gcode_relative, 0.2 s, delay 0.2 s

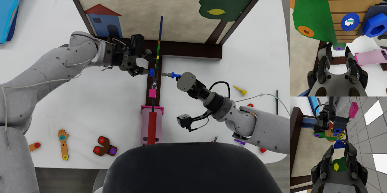R 387 -74 273, 52 83 19, -27 -6 96, 34. L 451 6 199, -9 -95 -31, -100 9 2, 37. Camera 193 31 1072, 17 0 -99, 1 -100 0

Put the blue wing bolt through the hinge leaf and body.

T1 G91 G1 X0.0 Y0.0 Z0.0 A0.0 B0.0 C0.0 S0.0
T2 G91 G1 X-8.0 Y0.4 Z0.0 A-0.1 B-0.1 C-0.5 S0.0
